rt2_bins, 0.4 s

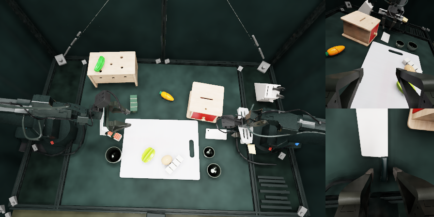R 32 -330 31, 1 20 -98, 100 -2 1, 36. L 26 136 173, 7 -90 -42, -95 -18 24, 55. Camera -212 0 860, 38 0 -92, 3 -100 1

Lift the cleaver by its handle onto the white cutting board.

0 128 128 121 129 129 128 147 128 128 128 128 128 128 0
